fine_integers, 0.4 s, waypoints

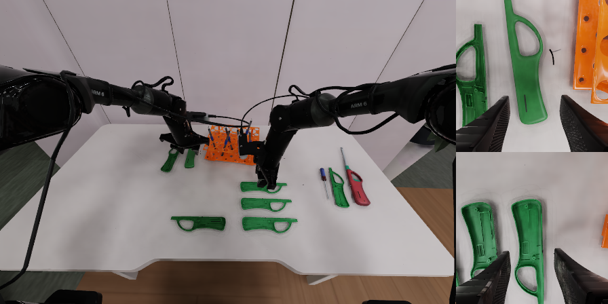R 339 -95 55, -1 13 -99, 100 -1 -1, 44. L 455 149 54, 25 -3 -97, -9 -100 0, 48. Camera 22 2 479, 71 1 -70, 2 -100 1
33915,-9498,5453,-21624,-21353,-1362,4425,45503,14860,5358,30981,-1464,3949,4766

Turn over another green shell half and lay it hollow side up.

33911,-9497,5436,-21624,-21349,-1358,4490,47575,15638,5229,31150,164,4059,4896
